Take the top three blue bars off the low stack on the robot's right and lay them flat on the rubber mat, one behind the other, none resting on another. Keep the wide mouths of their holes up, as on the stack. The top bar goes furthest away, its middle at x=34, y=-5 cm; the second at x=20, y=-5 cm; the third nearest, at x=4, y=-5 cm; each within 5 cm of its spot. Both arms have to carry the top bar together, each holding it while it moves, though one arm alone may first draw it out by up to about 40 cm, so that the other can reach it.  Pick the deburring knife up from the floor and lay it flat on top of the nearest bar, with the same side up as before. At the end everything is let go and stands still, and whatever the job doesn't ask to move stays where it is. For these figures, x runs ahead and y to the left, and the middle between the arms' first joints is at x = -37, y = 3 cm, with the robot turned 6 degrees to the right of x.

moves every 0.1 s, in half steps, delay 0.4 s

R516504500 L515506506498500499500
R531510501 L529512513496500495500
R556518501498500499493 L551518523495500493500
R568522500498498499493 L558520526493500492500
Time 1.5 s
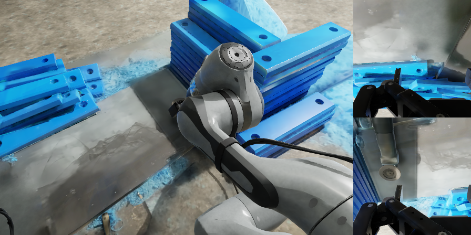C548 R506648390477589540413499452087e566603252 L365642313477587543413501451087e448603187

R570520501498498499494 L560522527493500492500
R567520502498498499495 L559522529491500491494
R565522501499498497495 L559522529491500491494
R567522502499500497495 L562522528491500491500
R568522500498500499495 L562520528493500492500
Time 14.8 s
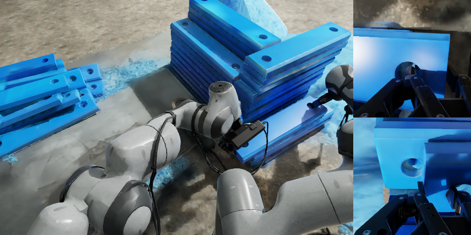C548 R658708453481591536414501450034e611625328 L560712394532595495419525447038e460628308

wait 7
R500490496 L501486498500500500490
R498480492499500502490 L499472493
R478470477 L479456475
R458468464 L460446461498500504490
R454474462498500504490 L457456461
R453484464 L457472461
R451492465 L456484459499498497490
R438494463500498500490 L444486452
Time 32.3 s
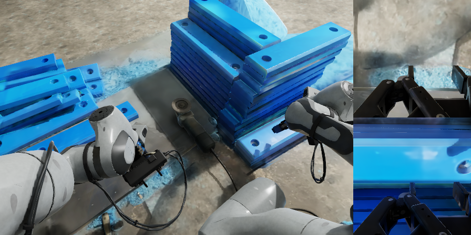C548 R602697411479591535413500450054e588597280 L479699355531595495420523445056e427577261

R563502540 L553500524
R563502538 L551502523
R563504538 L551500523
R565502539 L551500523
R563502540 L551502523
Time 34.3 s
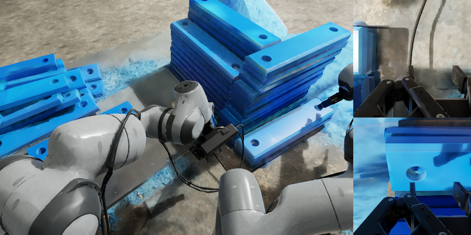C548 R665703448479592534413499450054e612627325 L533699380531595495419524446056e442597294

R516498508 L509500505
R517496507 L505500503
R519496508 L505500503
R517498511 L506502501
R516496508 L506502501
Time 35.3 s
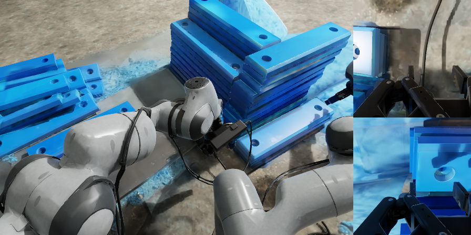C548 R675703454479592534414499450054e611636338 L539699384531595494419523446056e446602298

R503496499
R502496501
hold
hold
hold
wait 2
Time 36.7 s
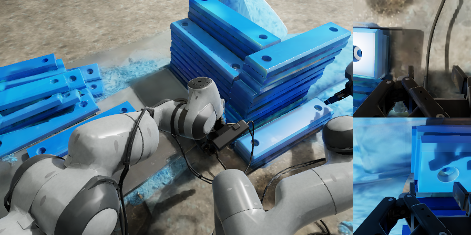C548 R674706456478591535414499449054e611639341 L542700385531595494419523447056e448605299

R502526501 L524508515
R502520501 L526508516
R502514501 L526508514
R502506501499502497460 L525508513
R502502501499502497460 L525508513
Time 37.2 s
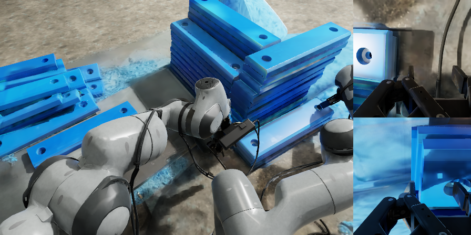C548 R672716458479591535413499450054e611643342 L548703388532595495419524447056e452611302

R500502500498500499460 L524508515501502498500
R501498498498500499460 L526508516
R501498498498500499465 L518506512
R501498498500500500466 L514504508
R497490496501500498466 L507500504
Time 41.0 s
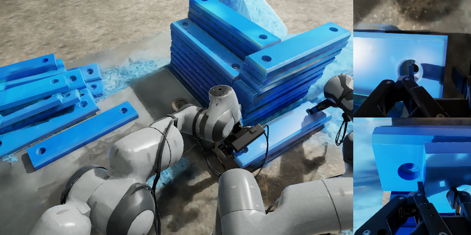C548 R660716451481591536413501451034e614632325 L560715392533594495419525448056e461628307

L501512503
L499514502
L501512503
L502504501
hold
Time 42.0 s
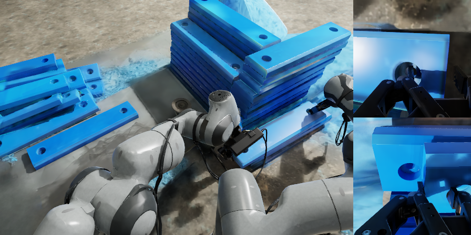C548 R660716451481591536413501451034e614632325 L561720392533594495419525448054e462631308

L498500499500500500462
R500490496 L497486496499500502462
R499478493 L497474494
R489450483499500502490 L486438484
R477426474498500504490 L475410475498500504490
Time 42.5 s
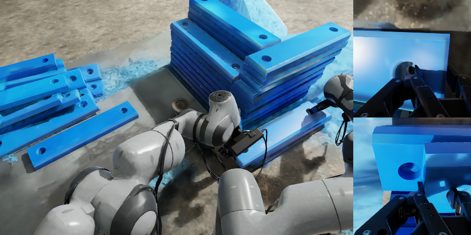C548 R660716451481591536413501451034e614631325 L561720392533594496419526448038e462630307

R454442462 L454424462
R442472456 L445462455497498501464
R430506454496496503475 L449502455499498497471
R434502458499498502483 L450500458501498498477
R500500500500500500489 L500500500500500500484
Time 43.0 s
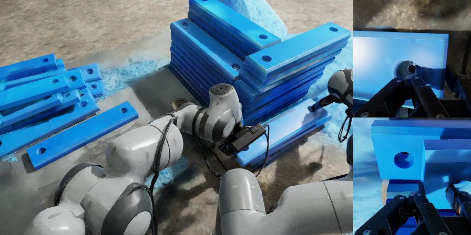C548 R657705449481591536413501451029e613626321 L557708389530595495418524448033e459621305

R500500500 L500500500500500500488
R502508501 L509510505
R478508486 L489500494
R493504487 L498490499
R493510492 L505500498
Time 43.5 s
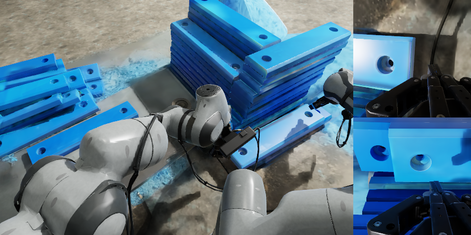C548 R649701443481591538413502450000e611618311 L548705382530595495419523446001e451606299

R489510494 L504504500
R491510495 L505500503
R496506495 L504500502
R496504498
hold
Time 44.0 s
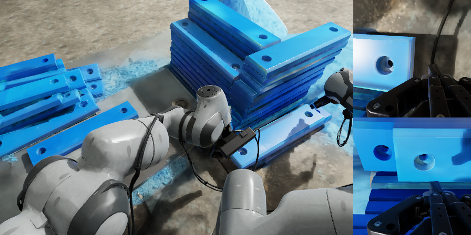C548 R648702443480591537413502450000e611619312 L547706381530595495419522446000e452607299

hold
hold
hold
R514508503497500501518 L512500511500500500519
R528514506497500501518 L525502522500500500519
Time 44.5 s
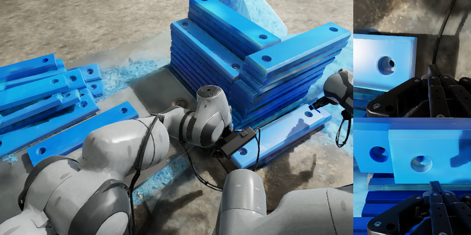C548 R648702442480591536413501450000e611619312 L547706382530595495419523446000e452608300

R525510509497500501516 L519502519500500500515
R520510509500500500540 L516504517502500501540
R520506506498500499537 L512498516502500501536
R525510504498500499536 L517500518502500501532
R519510508499498502527 L517504516499500502523
R514506508500498500518 L511502513500500500513
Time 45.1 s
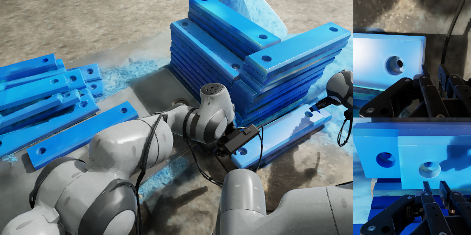C548 R651705443479591535413500450019e612622315 L551706385531595494419523447021e454612302

R516504504500500500510 L510498512
R514504503 L510500512
R513506505 L512502511
R512506504 L509502509
R505502503 L502500505
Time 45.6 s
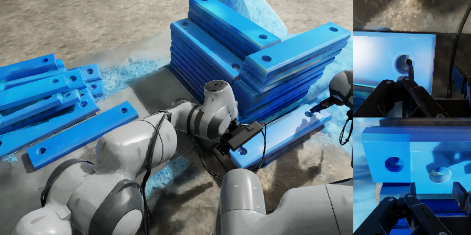C548 R656707444479592534413499450054e613625318 L555706388532595494419524447056e457617304

hold
hold
hold
hold
R500510509 L504514500
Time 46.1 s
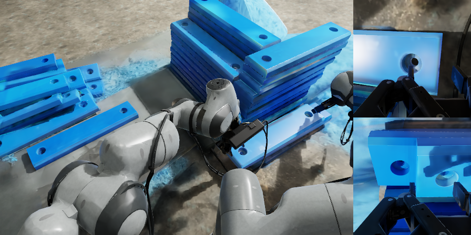C548 R658708445479592534413499450055e613627319 L556706390532595494419524447056e458620305

R500522518 L510528498
R500534521 L513540500
R502532517 L513540505
R502524508 L509530505
R503518504 L505522503
R501518503 L502518501
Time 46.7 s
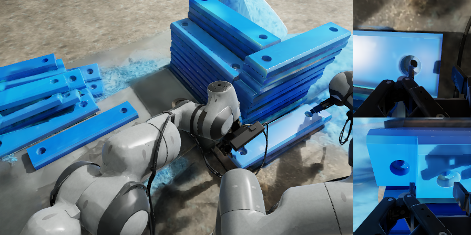C548 R658710447479592534413499450055e614628321 L557710389531595494418523447056e459621305

R501518503 L502516501
R501512503 L502512501
R501508503 L502512501
R501506503 L501512503
R501508503 L499516502
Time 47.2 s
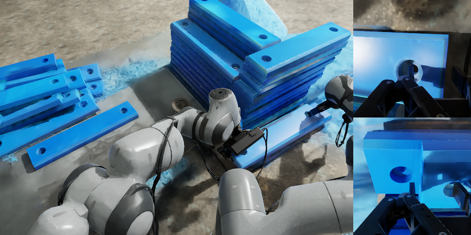C548 R658716448479592534413499450055e614631323 L559716390531595494419523447056e461625306

R501508503 L501512503
R501504503 L501506503
hold
R501500503500500500460 L502500501500500500460
R502500501498500499460 L500500500500500500460
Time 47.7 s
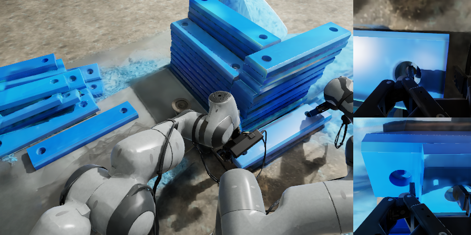C548 R658718448479592534413499450055e615632323 L559720390531595494419523447056e461627306

R502502501498500499460 L500500500500500500460
R500500500499500502460 L500500500500500500460
R500500500499500502465 L500500500500500500462
R500500500500500500466 L500500500500500500462
R500500500500500500466 L500500500500500500462
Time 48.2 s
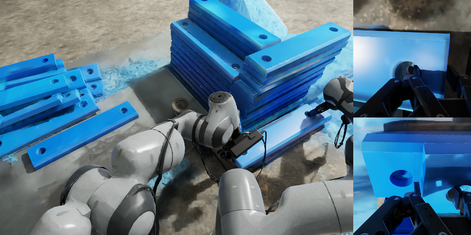C548 R658718449480592534413499450039e615632323 L559720390531595494419524447040e461627306

R499490497 L498490499
R497478496 L499480497
R494446490 L494448490
R489414483 L491416484
R468422471 L469420470
R447452463 L450450458
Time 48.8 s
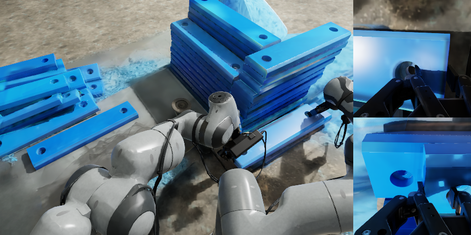C548 R658718448479592534413499450034e614631323 L559720390531595494419523447038e461626306

R444480465 L447478458
R447478467503498499490 L451480460501498498490
R447472467 L453474457
R441478466 L447476456
R440482464 L442480456502498496490
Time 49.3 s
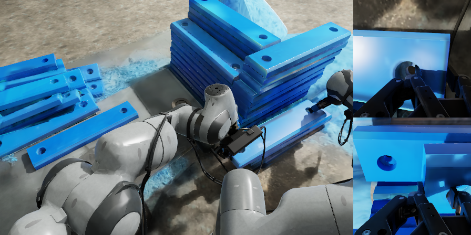C548 R651706442479592533414498450034e612622315 L552708384530595494419522447038e455612301

R443480463503498499490 L447478456
R444480465 L448476457
R445482464 L447474458
R444482465 L445476459501498498490
R444480465 L448476457
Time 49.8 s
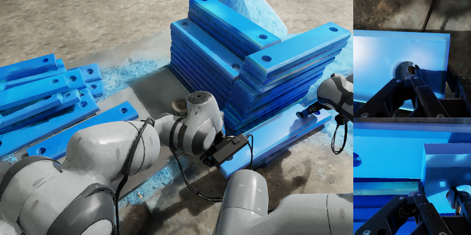C548 R636703434478592533415498448034e608614304 L538705373530595495419522445038e446598293

R444480465501498498490 L447476456
R444480465 L448478457
R443482467 L447480458504498497490
R442482465 L445480459
R443482463 L446478457
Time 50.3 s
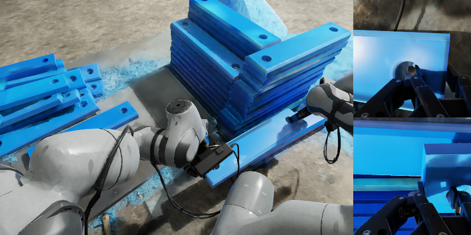C548 R621700424478592533415498447034e602607293 L524702362530595495420522444038e439587282

R446484465501500498490e473492454 L447476458501498498490
R444484465e474496455 L447476458
R443484467 L447478458
R444482465503500499490 L446478460
R444482465 L447478458503498499490
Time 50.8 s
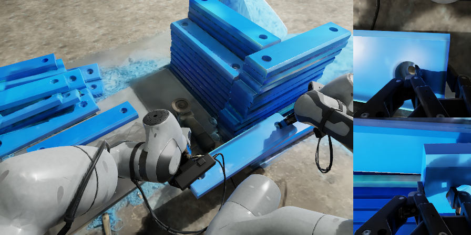C548 R606697415477592532416498446034e595603283 L510699352531595496421523443038e433580268

R443482467503498499490 L447478458
R443484467 L447480458
R440484468 L444480461501498498490
R439484470 L442480465
R439486474503498499490 L443482467
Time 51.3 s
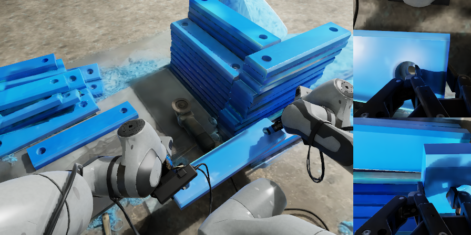C548 R591694406477592532417498445034e588602271 L496696341530595496422523442038e429576252

R437488482 L441484475501498498490
R436488489 L440484482
R434488492501498498490 L438484485
R433490498 L437486491503498499490
R432492505 L436488498
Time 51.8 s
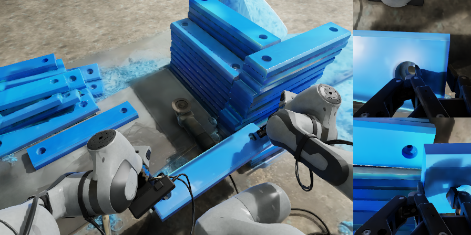C548 R575692398476592532418498443034e582604262 L481694332530595496423522441038e426575236

R432494509 L435488504503498499490
R432494514500498500490 L435490506
R432496516 L436490509
R433498519 L437492512503498499490
R432502518 L434494513
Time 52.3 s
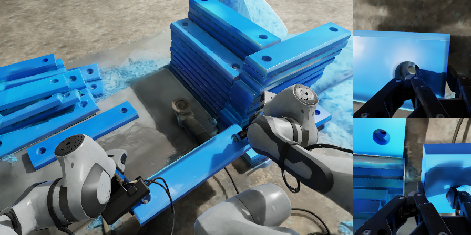C548 R558690396476592532418499442034e580604260 L465693329531595497424523440038e423576227

R432502521502500501490e510476549 L435496515
R434502522e510474553 L437496516
R435504524 L437498521501498498490
R437508525 L439500522
R437506525501500498490 L438502524
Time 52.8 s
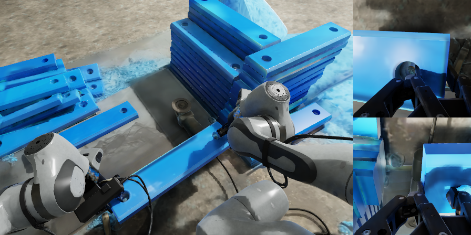C548 R540691400476592531419499441034e582599269 L448693331531595498424523439038e422576226

R436508527 L437502525
R436510527 L436504527
R437512525 L436504527
R438512528 L438506528
R438512531 L438506531
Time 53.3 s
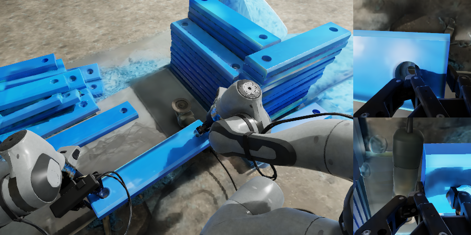C548 R523693405476592531420499440034e581590285 L432696335531595498425523438038e421575232

R439514529 L438506531
R437518530 L437510532
R440518532 L439510533
R442518533e444486567 L441510534
R441520534 L440512536
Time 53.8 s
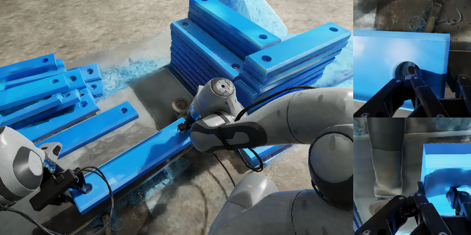C548 R507697411476592531420499440034e571582303 L416699340531595498425523438038e418574242

R440520536 L442512537
R443522535 L445514536
R444524538 L444516538
R445524539 L447518540
R458520532 L449516541
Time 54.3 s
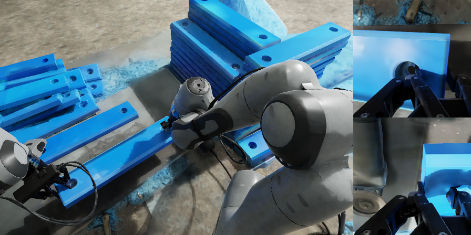C548 R492702418476592531420499441034e556577319 L400705348531595498425523438038e414576256

R468512526e456508527 L471506525
R481508524 L492494511
R478508529 L483498518
R474512527 L482498517
R460520533 L463510530
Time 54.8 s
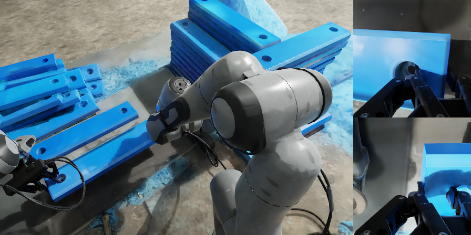C548 R479708424476592530419499441034e538577329 L387711356531595497425523438038e410580269

R454526539 L462514534
R449528545 L452520543
R451526542 L455520542
R456522536 L461518536
R476510524 L479504523
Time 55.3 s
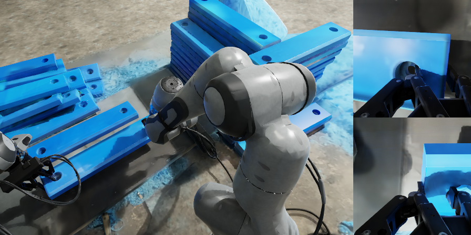C548 R472712429476592530420499440034e536581338 L380714360530595498425522438038e407582275

R486510518 L491506518
R491516513e505516525 L493510512
R486520513e508522532 L491514513
R492518511 L496512512
R498508508 L502504508
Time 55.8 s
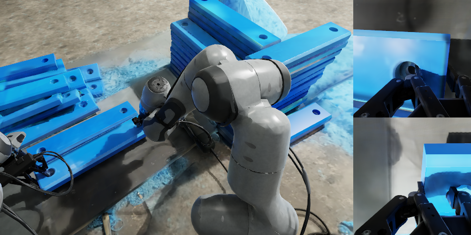C548 R462719437476592530420499440034e532588351 L370721367531595498425522438038e402589286

R499506502 L503504504
R496508503e513510514 L501502503
R499508506e517512518 L503504506
R501508507 L505504507
R500508504 L504506505
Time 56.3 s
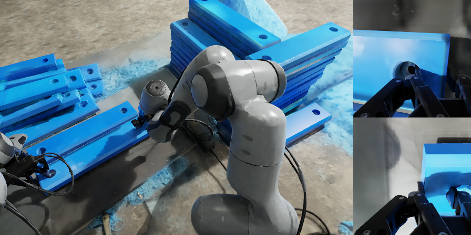C548 R461724438476592530420499440034e532592357 L369726368531595497425523438038e401592289

R496502503 L500498504
R495496504e512504507 L500494504
R498494504e516504504 L502492505
R501494503 L503492504
R499494502 L503492504
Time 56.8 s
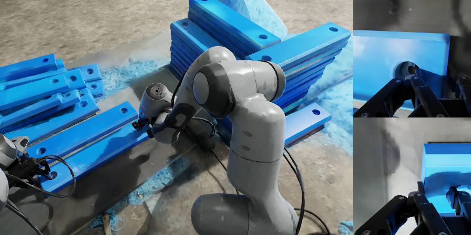C548 R461727438476592530420499441034e534594360 L369729368531595497425523438038e400593291

R499494502 L503492504
R499494502 L503492504
R499496502 L503494504
L504496502
L504496502
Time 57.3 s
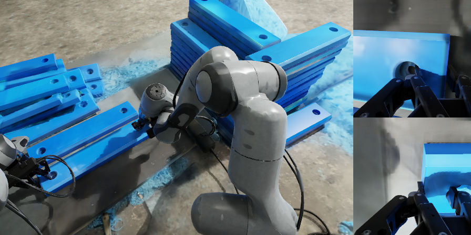C548 R460727438476592531420499441034e535595361 L369729368531595498425523438038e400593291

hold
R499500497500500500521 L502498501500500500518
R499500497500500500521 L502500501500500500518
R499500497500500500521 L502500501500500500518
R501502498500498500515e509502505 L498508495499502502510
R506506501498500499507e509504505 L493516492
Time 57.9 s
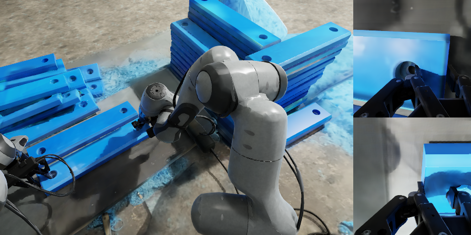C548 R461727439476592531419499441034e535594361 L369728369531595498425524438038e400593290

R504504502 L493512496
L496504498
hold
hold
hold
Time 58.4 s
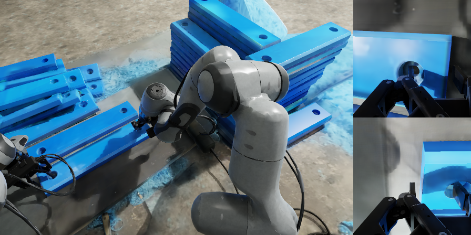C548 R461727439476592531419499441055e536594361 L370728369532595499425524438056e400593290

hold
hold
R499482497 L500484500
R501466498 L498466499
R516432488 L505428496
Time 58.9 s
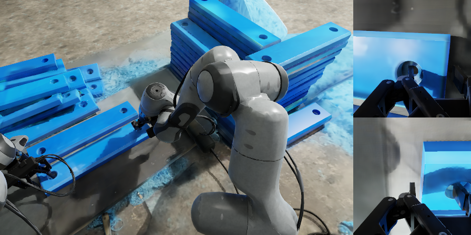C548 R460727439476592531420499441055e536594360 L369728369532595498425524438056e400592290

R527410478 L508402489
R547426464 L527424478
R557460456 L544462469
R556482455 L551492468
R557480460 L549490472
R555480461 L548486469
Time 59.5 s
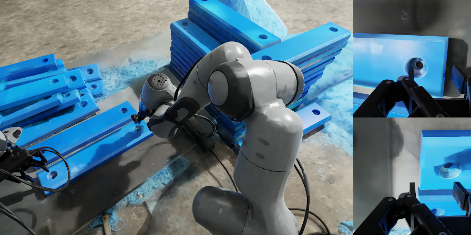C548 R463713437476592531419499441055e541588351 L370714368531595499425524439056e403587283

R535490469 L529496479
R533492472e532492469 L530500482
R523494483e528498481 L516498491
R543490475 L535496480
R551488468 L542496477
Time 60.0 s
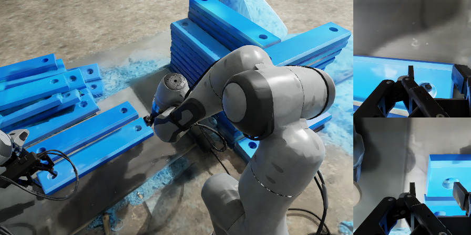C548 R477707427476592531420499441055e545580335 L382710360532595498425524439056e408581273

R563484459 L553496469
R566486460 L553494469
R563488463 L552494471
R562488465 L553496474
R563488466 L553496476
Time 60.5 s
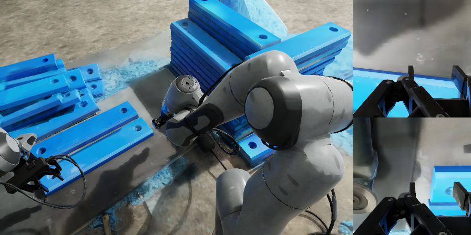C548 R487704422476592531420499441055e555579327 L390710356531595498425524439056e410579268

R567490468 L555496477
R566490469 L555496477
R565490471 L558496481
R567490472 L558496485
R567492472 L558494488
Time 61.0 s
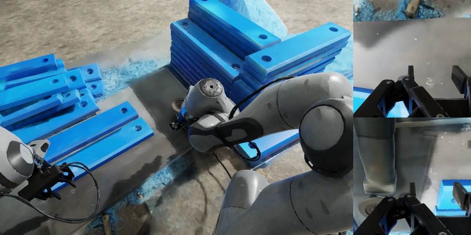C548 R503700414476592531419499441055e575583312 L403709349531595498425523439056e414576259

R567494472 L558496490500502500500
R568494475 L557496492
R567494477 L557496494
R566496478500502500500 L558496497
R566498478 L559496500501502498500
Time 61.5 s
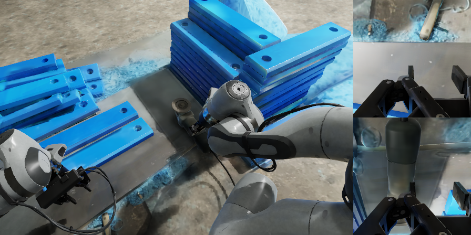C548 R520697408475592531419499441055e588593293 L418708345531595498424523439056e418575253

R568500479e510546438 L560496502
R568500482500504500500e508546443 L558496506
R569500485 L558496510500502500500
R568500486498504499500 L558496510
R567502488498506499500 L556498514
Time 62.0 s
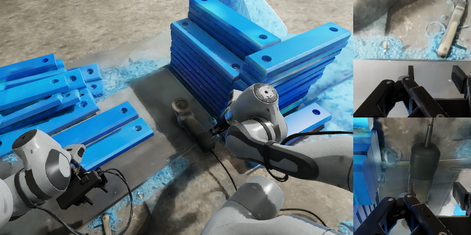C548 R538695403476592532419499442055e591603275 L432707344531595497423524440056e420575250

R568502491 L556498514500502500500
R568504491500504500500 L557498517
R569504494497506501500 L558498519500502500500
R569506498497506501500 L555500520
R567506502498504499500e508514498 L556498518500502500500
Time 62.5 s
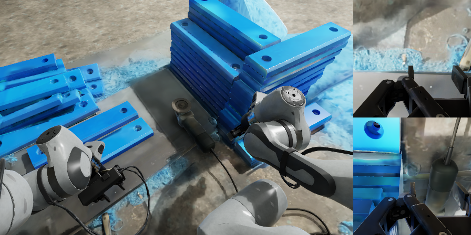C548 R556694400478592533416499446055e591611264 L447707346531595497422524442056e422575252

R568508509e513510505 L555498520500504500500
R566510512500502500500 L557498521
R568510518499504502500 L554500522
R566512521 L555500520500502500500
R566514526 L555498520
